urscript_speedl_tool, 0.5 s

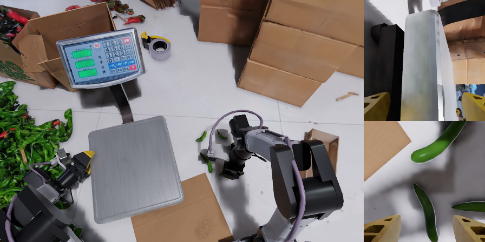R 153 835 226, -19 98 -9, 26 14 95, 49. L -357 815 259, 55 22 81, 29 -95 7, 68. Camera 896, -2 89 45, 100 2 0

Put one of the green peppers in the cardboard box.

speedl(in_tool([-0.036, -0.012, 0.006, -0.11, -0.17, -0.21]), a=5) # right
rq_move(125) # right
speedl(in_tool([0.000, 0.000, 0.001, 0.00, 0.00, 0.00]), a=5) # left
rq_move(71) # left
